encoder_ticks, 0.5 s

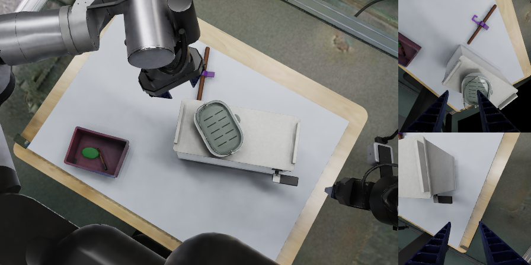R joints -45 -62 50 -99 -81 66 -70, 350 -188 194, 6 34 -94, 33 -89 -31, 49. L joints -52 66 -42 -110 80 87 -18, 354 207 290, 4 -10 -99, 83 -55 9, 50. Camera 149 44 1125, 17 10 -98, 50 -86 0
1533,1345,2616,921,1127,2800,1254,49,1456,2804,1572,799,2963,3034,1840,50

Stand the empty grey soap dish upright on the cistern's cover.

done
